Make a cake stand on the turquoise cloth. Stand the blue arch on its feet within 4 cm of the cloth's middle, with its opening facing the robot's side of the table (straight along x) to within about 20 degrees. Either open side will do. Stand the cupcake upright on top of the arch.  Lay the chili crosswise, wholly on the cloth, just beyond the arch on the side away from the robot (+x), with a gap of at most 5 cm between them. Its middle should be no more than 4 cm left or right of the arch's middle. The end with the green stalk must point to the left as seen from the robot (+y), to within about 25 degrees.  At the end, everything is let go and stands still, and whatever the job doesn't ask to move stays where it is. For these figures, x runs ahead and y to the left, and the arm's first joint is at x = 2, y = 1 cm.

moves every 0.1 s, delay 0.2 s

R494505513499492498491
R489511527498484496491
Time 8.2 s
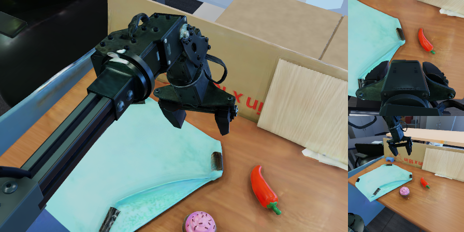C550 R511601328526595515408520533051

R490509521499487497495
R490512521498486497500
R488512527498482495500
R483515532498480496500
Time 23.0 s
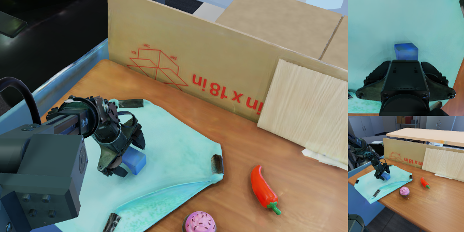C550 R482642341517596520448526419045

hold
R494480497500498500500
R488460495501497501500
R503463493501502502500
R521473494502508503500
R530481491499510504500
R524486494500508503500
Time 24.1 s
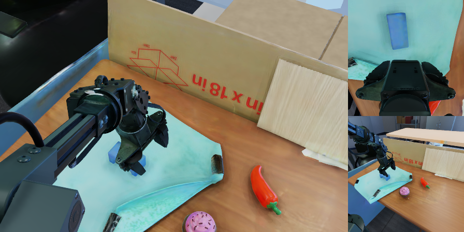C550 R497630334513598514434519427050

R522500496498507503500
R529499495498508504500
R537499493498510504500
R537500492498510504500
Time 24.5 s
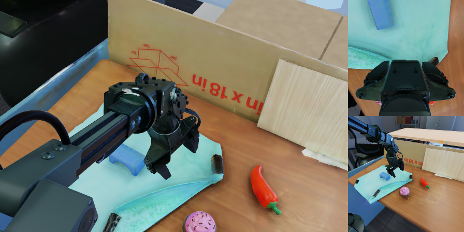C550 R506630332511599510427514433050

R537499492498510505500
R537499492497510505500
R523499496498507503500
R520501497499506502500
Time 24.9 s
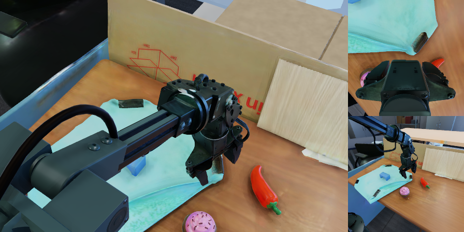C550 R522630328506600504417507444050

R522502496499506503500
R524503496498506503500
R521502496499506503500
R515501497499504502500
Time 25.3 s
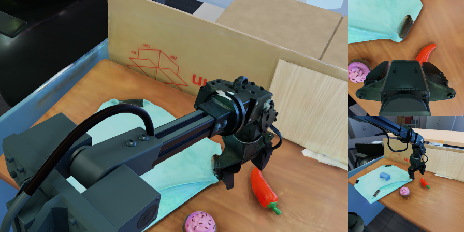C550 R529631326503600502413504451050

R511502498499503502500
R508504499
R507504500500502502500
R506503500
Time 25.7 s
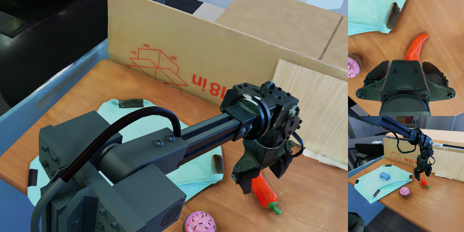C550 R534633325501600501411501455050

R506503500500502501500
R506503500499502501500
R506502500
R504501500
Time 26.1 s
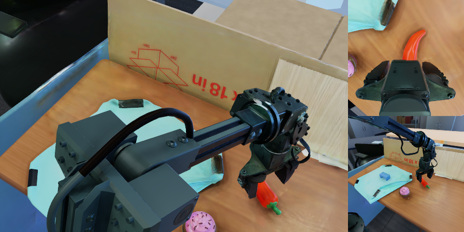C550 R536635324500600500410500457050

R502499501
R501498501
R501498501
R501498501
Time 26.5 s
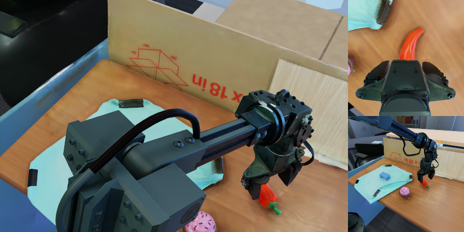C550 R537635324499600500409499458050

R501498501
R501498501
hold
hold
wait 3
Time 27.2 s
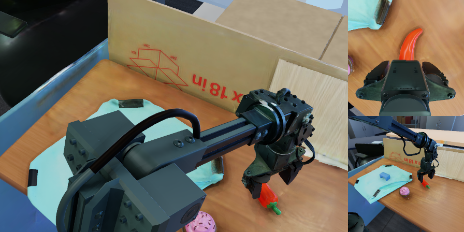C550 R537635324499600500409499458050

R500510501500501500500
R501520501501502500500
R500524500
R498521499
R498516499500502500500
R499511499
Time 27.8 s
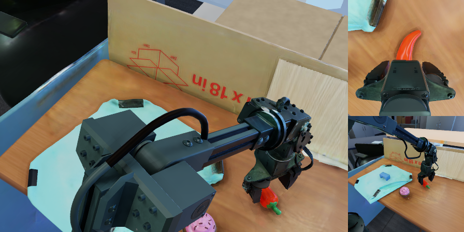C550 R538642325500600501409500458050

R498507499500501500468
R498504499500501500468
R499502500500501500481
R499502500500501500493
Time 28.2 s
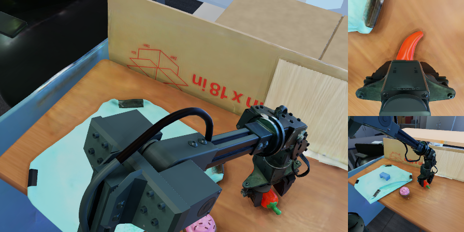C550 R538644325500600501409500459026

R499502500500500500493
R499502500500500500493
R499490500500501499490
R500478501501501499490
R500471501501501499504
R501468502
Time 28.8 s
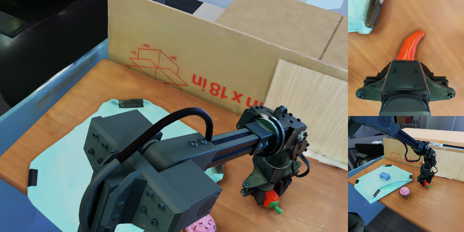C550 R537643324497600499408497460025

R502477502
R501490502
R499497501
R500497500
